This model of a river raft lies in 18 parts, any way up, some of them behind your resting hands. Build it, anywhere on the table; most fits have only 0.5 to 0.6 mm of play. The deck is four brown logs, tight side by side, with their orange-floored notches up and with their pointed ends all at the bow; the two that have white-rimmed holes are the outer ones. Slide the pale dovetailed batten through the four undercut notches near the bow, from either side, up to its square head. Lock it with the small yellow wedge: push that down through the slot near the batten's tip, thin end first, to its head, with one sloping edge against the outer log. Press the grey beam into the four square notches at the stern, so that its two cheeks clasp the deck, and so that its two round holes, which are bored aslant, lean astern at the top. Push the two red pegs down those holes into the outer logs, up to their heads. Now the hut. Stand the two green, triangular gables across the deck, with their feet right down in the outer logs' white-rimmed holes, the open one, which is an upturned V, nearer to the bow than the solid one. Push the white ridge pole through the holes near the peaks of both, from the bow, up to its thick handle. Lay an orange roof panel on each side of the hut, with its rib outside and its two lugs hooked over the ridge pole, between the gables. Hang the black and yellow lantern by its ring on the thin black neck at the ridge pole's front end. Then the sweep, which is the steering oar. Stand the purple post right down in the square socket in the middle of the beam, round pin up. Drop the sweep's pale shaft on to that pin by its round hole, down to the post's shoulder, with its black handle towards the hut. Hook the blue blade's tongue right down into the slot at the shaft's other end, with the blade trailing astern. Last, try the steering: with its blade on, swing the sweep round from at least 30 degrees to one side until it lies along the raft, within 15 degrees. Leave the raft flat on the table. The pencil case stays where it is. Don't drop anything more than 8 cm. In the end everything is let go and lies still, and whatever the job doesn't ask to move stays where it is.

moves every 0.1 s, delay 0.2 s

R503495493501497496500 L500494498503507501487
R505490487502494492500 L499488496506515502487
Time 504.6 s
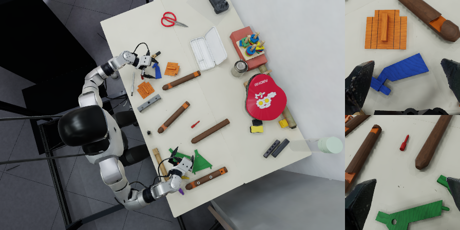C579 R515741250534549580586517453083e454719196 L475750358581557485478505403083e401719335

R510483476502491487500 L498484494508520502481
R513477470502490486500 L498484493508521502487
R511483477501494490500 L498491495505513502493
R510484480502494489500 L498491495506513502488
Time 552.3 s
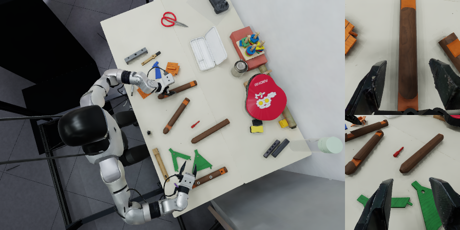C579 R520731237529537588595499470043e458702189 L499748333570571513538480410053e423718336

L500495503483500492500e490508496
L500499506481500492500
L503500507483500492500
L503502504490500495500
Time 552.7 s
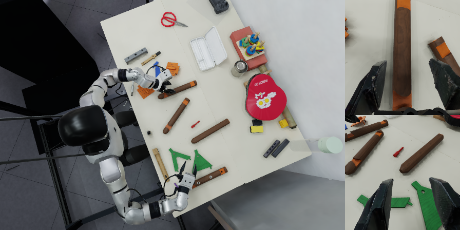C579 R520731237529537588595499470043e458702189 L499747333575566499535459416053e419719336

L501502503495499498500e499505497
hold
hold
L499502502
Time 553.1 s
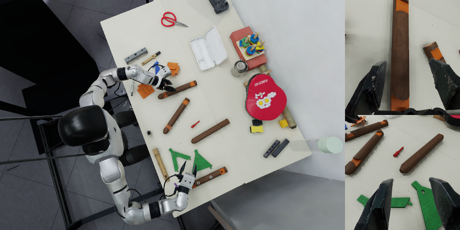C579 R520731237529537588595499470043e458702189 L500747334579561493533449420053e418720336

L499502501
hold
hold
hold
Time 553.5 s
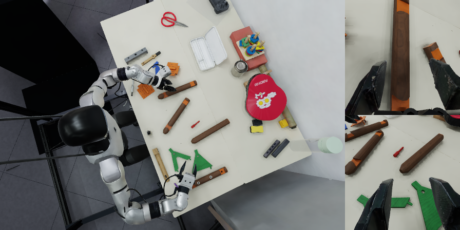C579 R520731237529537588595499470043e458702189 L500747334578562493533450420053e418720335

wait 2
L506510500500500500495
L512520500499501500495
L515524499
L513523499
L509517499
L507512499
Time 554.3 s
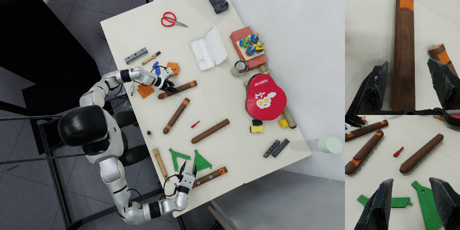C579 R520731237529537588595499470043e458702189 L504754334578562492533448421049e421722334

L504505499501500500468
L502503498501500500468
L501501498501501500481
L500501499501501500488
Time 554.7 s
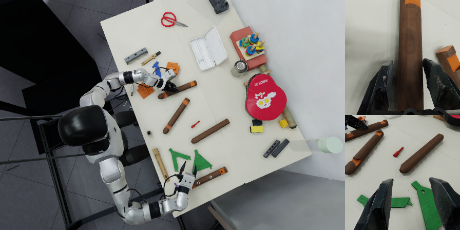C579 R520731237529537588595499470043e458702189 L506757334578562493533448421030e423722333

L500501499501501500488
L500501499501501500488
L500497499
L500493499
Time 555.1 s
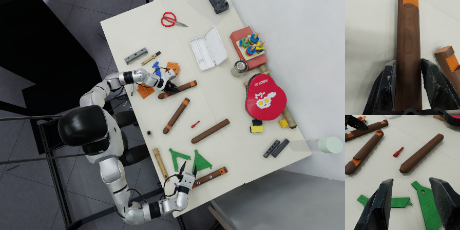C579 R520731237529537588595499470043e458702189 L506757334579561493533448421030e423722333

L500482499
L500472499
L502474498
L504481498498500497490
